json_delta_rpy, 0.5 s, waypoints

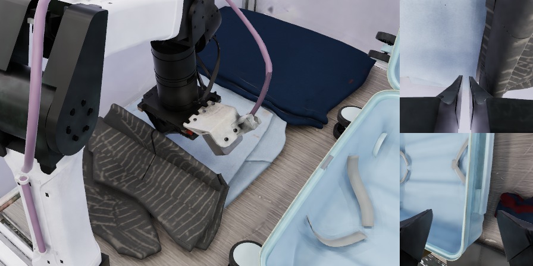R 306 -276 170, 65 47 -60, 13 -84 -52, 88. L 299 420 89, 5 -1 -100, -100 -1 -4, 7. Camera -115 -12 698, 52 46 -72, 65 -76 -1

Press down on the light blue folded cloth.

{"right": {"position": {"x": 0.1, "y": 0.0, "z": 0.3}, "rotation": {"roll": 0.0, "pitch": -0.1, "yaw": 0.0}}, "left": {"position": {"x": -44.9, "y": 3.0, "z": -6.1}, "rotation": {"roll": 0.5, "pitch": -11.9, "yaw": -1.4}, "grip": 0.00}}
